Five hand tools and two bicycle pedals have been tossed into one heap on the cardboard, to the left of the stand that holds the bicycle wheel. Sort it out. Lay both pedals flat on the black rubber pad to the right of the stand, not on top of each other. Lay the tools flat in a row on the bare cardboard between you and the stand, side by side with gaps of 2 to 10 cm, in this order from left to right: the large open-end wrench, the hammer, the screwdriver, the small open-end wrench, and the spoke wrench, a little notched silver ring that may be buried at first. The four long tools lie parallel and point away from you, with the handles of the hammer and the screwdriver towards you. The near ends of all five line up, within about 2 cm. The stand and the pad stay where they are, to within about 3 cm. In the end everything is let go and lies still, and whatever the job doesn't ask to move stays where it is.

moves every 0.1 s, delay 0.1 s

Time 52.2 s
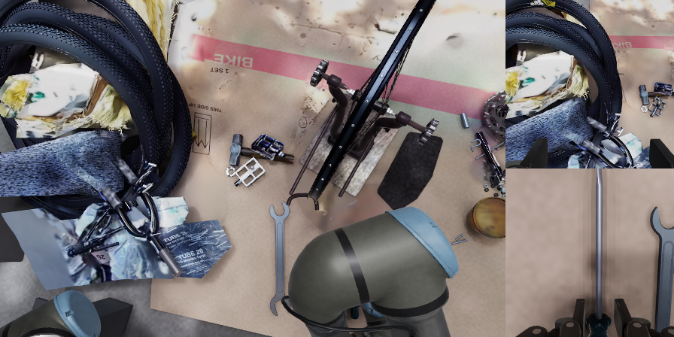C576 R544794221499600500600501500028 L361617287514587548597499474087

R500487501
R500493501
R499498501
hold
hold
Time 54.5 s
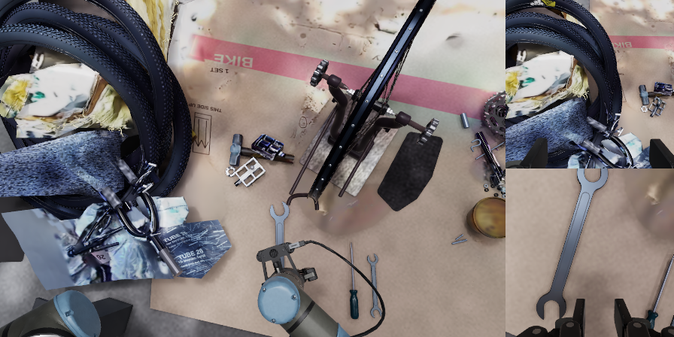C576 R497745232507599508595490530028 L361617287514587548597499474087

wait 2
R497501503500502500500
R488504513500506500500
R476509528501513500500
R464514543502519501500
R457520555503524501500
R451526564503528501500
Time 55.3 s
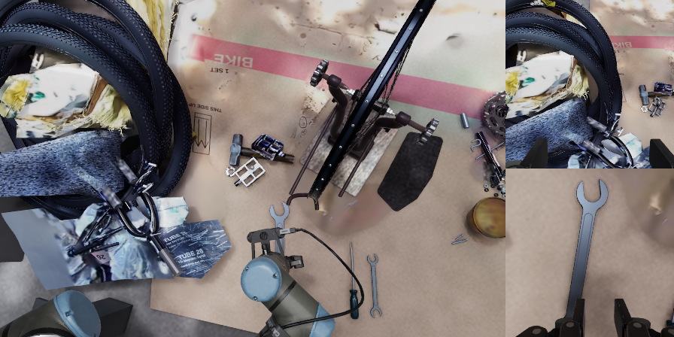C576 R487748243508599509599491513028 L361617287514587548597499474087

R449533569503531501500
R449538572504533502500
R452543572504534502500
R456546570504534502500
R461548565503533502500
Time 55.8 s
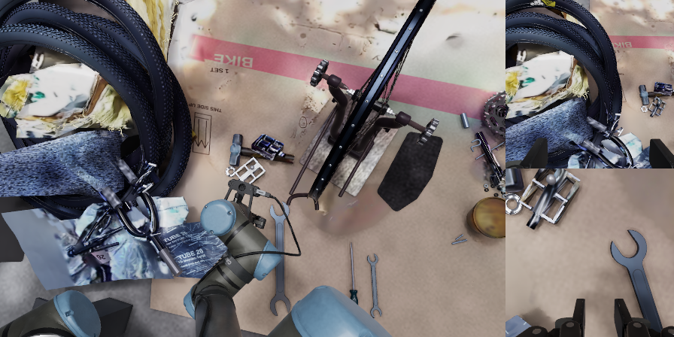C576 R463764275510599510593494463028 L361617287514587548597499474087

R468547558503530502500
R475544549503527501500
R482537539503522501500
R487529529502517501500
R493518517501511501500
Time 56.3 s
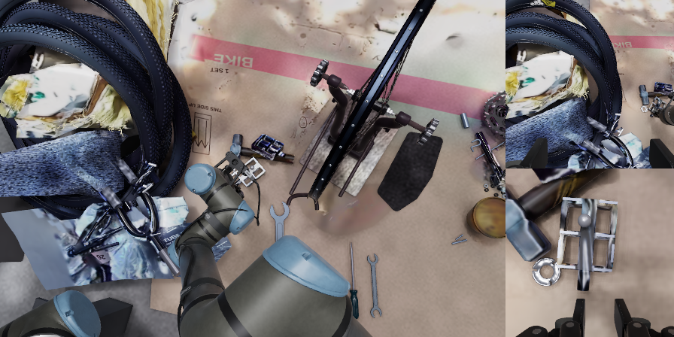C576 R450784299512599510568500427028 L361617287514587548597499474087

R497509507500505500500
R500503501
hold
hold
hold
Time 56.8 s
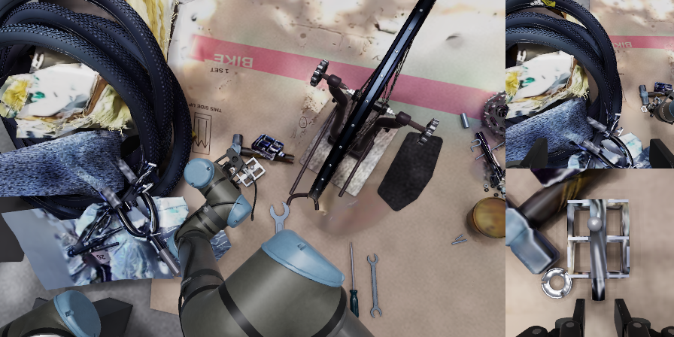C576 R449787302512599510563500423028 L361617287514587548597499474087

R501506500
R501512501
R501516501
R501517501
R501516501
R501516502500500501500
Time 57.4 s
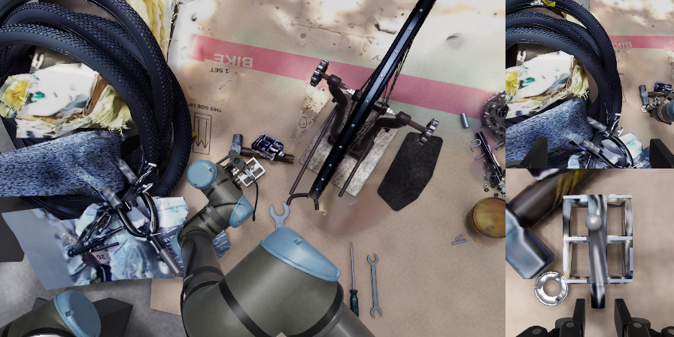C576 R449793302512599510563500422028 L361617287514587548597499474087

R501513501
R501511501
R500509501
R500507501
R500505500
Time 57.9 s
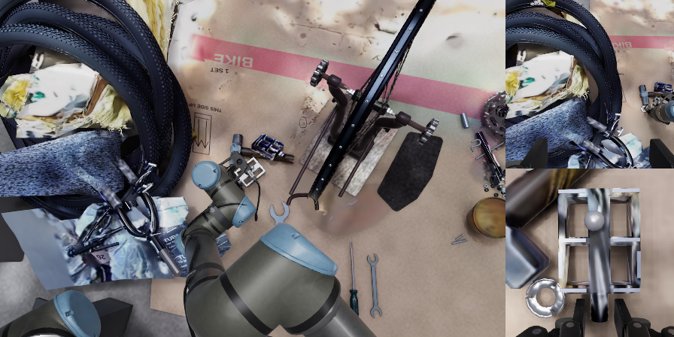C576 R450798303511599510563500422028 L361617287514587548597499474087

R500503500500499500473
R500501500500499500473
R499500501500500500475
R499500501500500500485
R500500500500500500485
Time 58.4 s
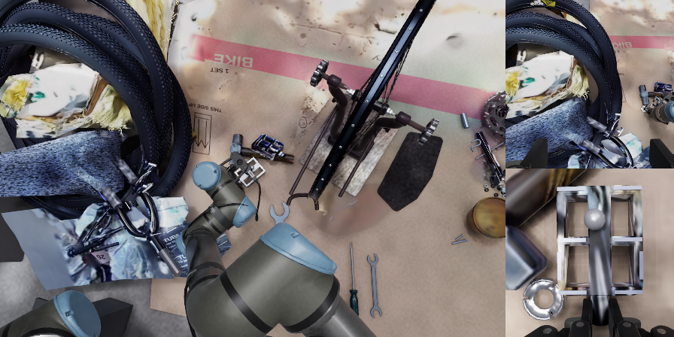C576 R450799303511599510564500423016 L361617287514587548597499474087

R500500500500500500485
hold
hold
hold
hold
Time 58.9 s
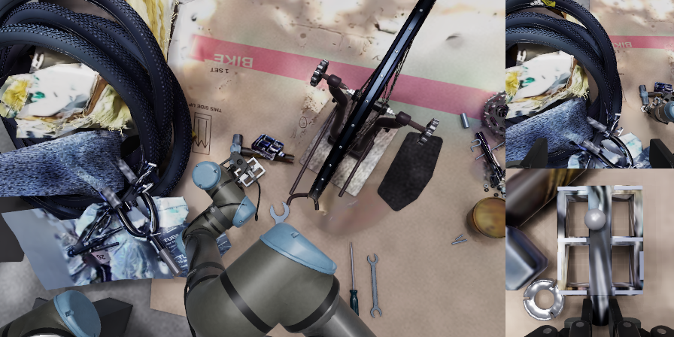C576 R450799303511599510563500423016 L361617287514587548597499474087

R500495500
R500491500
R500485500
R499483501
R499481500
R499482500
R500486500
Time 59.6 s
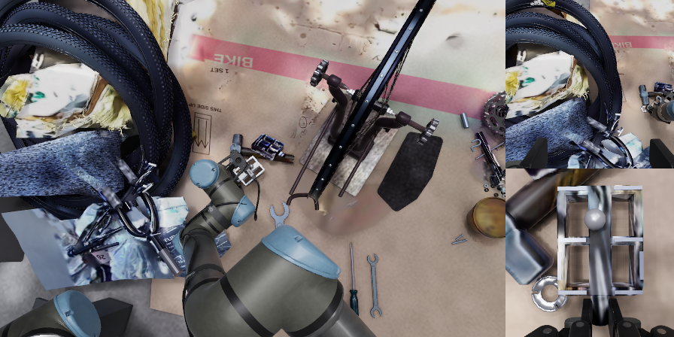C576 R450793303511599510563500423013 L361617287514587548597499474087

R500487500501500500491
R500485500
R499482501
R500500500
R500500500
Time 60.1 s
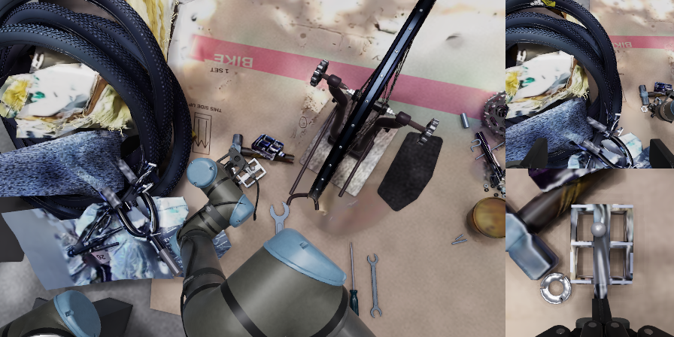C576 R450787303512599510563501423001 L361617287514587548597499474087

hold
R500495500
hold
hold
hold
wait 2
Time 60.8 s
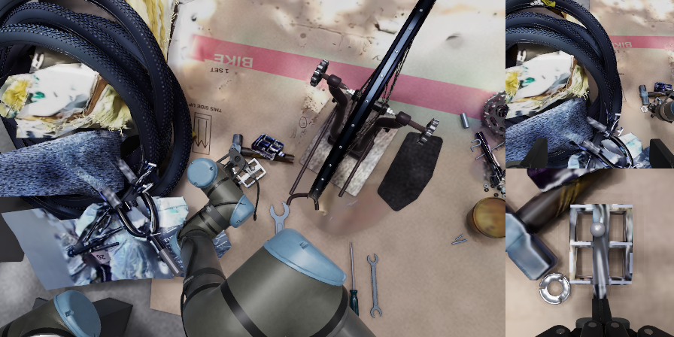C576 R450788303512599510563501423001 L361617287514587548597499474087

hold
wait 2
R499500500500500500540
R499500500500500500540
R500500500500500500540
R500500500500500500540
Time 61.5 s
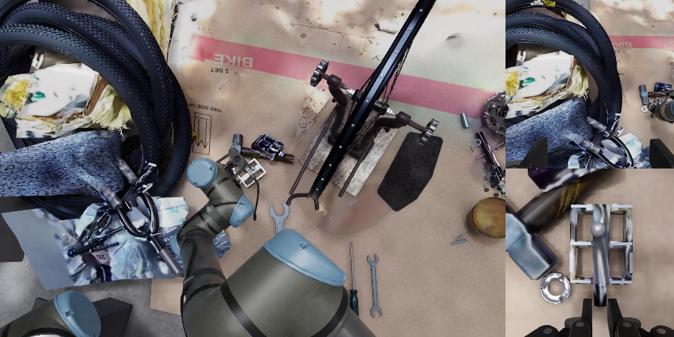C576 R450787303511599510563501423022 L361617287514587548597499474087

R500500500500500500540
R500500500500500500529
R500500500500500500516
hold
hold
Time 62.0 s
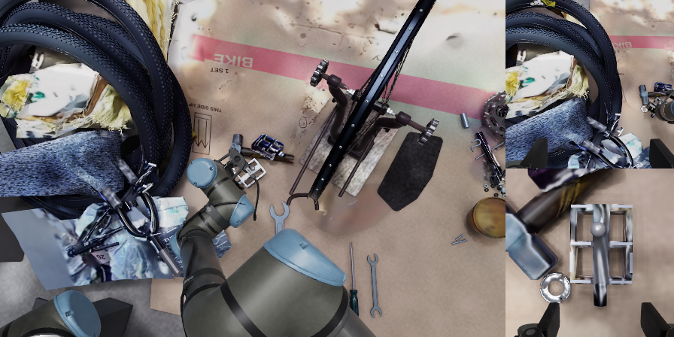C576 R450787303511599510563501423070 L361617287514587548597499474087

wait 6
R499506499
R499512498
R498517497500501500500
R500519497
R501518499
R502517500
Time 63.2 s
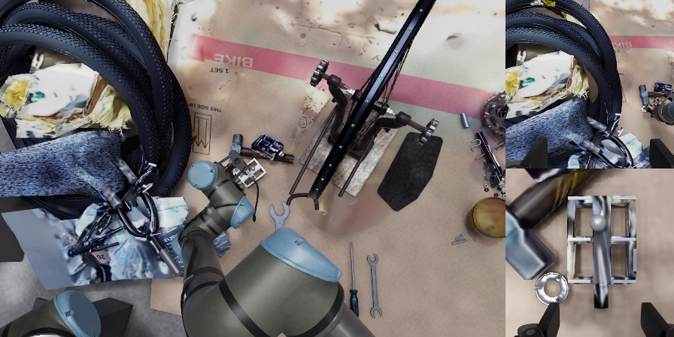C576 R449792302511599510563501422070 L361617287514587548597499474087

R503515501
R503512500
R502510500
R502510500
R502510500
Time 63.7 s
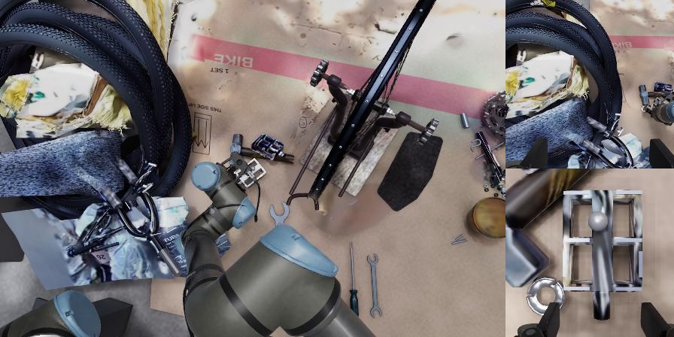C576 R450797303511599510563501422070 L361617287514587548597499474087

R502509500
R501506500500500500460
R501504500500500500460
R502502499500500500460
R502502499499500500460
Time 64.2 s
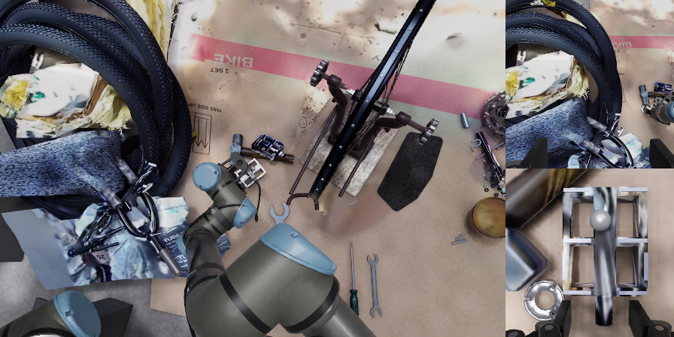C576 R450799303511599511563501422044 L361617287514587548597499474087

R502502499499500500464
R500502499500500500473
R500502499500500500485
R501502499500500500485
R501502499499500500485
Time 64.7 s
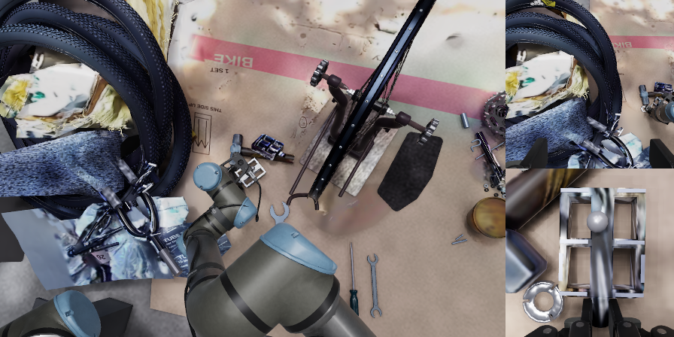C576 R450799303511599511563501422016 L361617287514587548597499474087

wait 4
R501497499
R500492499
R501487499
R499482501
R499481501
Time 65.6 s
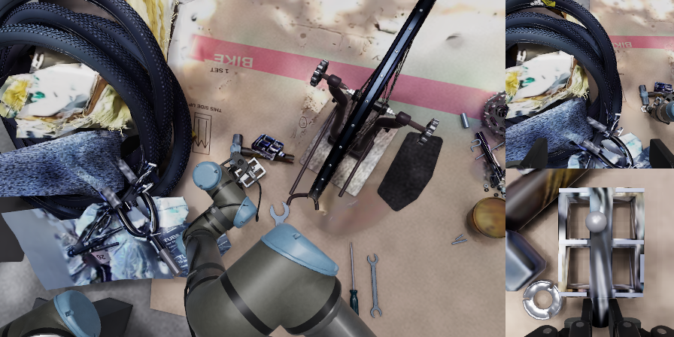C576 R451797303511599510563500422016 L361617287514587548597499474087

R499486501
R499492501
R499497500
R499497500
R499498501
R499498501
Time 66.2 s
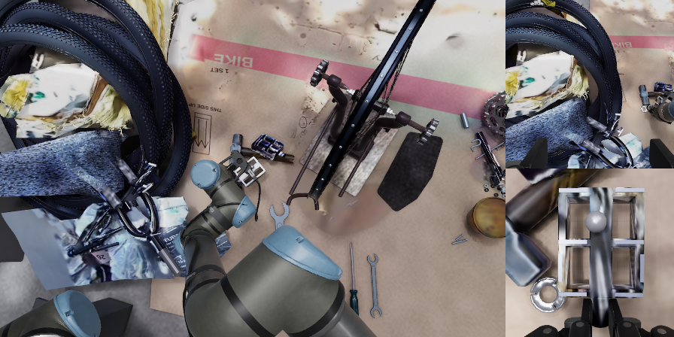C576 R451793303511599510563500422016 L361617287514587548597499474087

hold
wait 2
R501494500
R501488500
R500483500
R500483500
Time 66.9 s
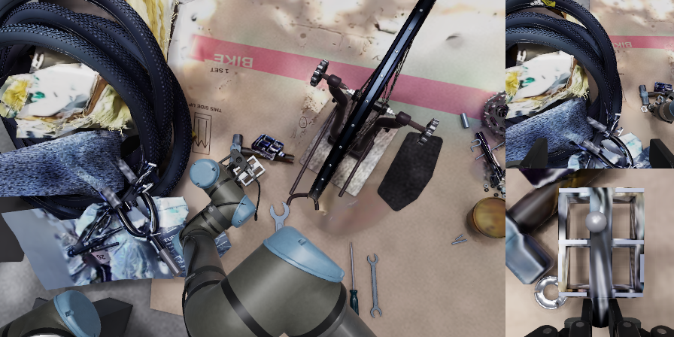C576 R451790303511599510563501422016 L361617287514587548597499474087

R500484500
R500484500
R500484500
R500486500
R500493500
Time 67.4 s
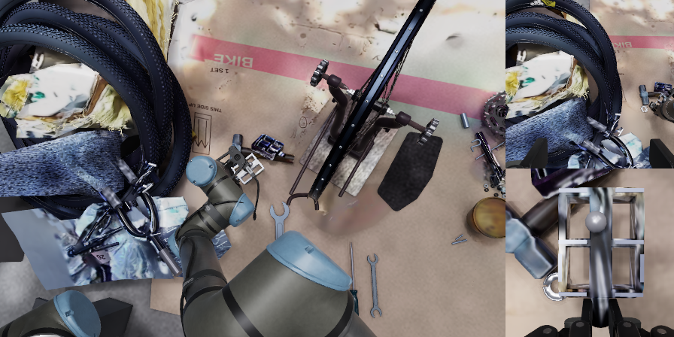C576 R451783303511599510563501422016 L361617287514587548597499474087

hold
hold
hold
R501498497500499500490
R504492490500495499490
R508483479499489499490
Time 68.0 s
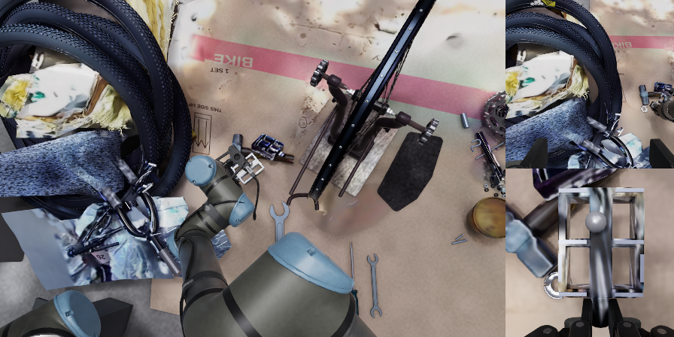C576 R451781302511599510563500423016 L361617287514587548597499474087

R513474468499482498490
R519468457498477498490
R525463448498473497490
R531461442497471497490
R537460436497469497490
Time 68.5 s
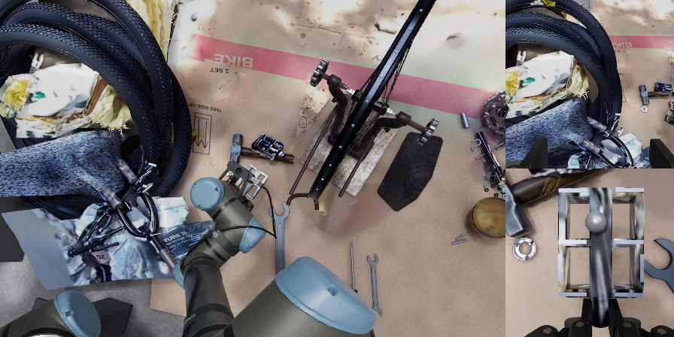C576 R460768284512599510585496447016 L361617287514587548597499474087

R542461433497468497490
R546464430497467498490
R548468432498469498490
R548473436498471498490
R544478443498474497490
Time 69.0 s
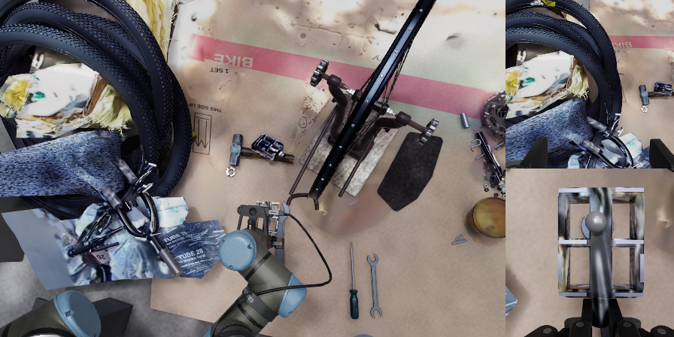C576 R481752253510599511599490495016 L361617287514587548597499474087

R539483453498478498490
R530488464499484498490
R519493479499490499490
R507497491500496500490
R502499499
